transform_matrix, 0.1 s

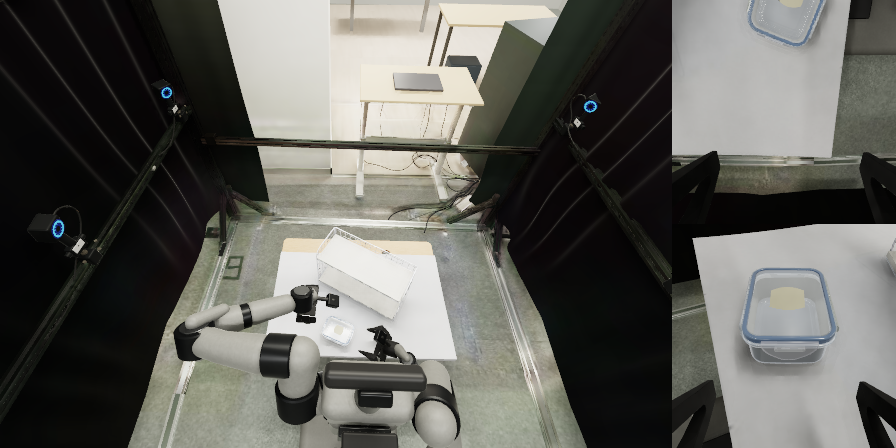R 254 -43 69, 34 85 -40, 93 -37 1, 89. L 304 178 248, 1 0 -100, -100 1 -1, 89. Camera -111 67 1291, 62 2 -79, 4 -100 0
right matrix: 0.139 0.929 0.344 0.254 0.374 -0.371 0.850 -0.043 0.917 0.010 -0.399 0.069; gripper: 0.089
left matrix: -0.007 -1.000 0.007 0.304 -1.000 0.007 0.003 0.178 -0.004 -0.007 -1.000 0.248; gripper: 0.089

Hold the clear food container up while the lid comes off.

right matrix: 0.139 0.928 0.345 0.256 0.375 -0.372 0.849 -0.042 0.916 0.011 -0.400 0.065
left matrix: -0.006 -1.000 0.007 0.306 -1.000 0.006 0.004 0.178 -0.004 -0.007 -1.000 0.250
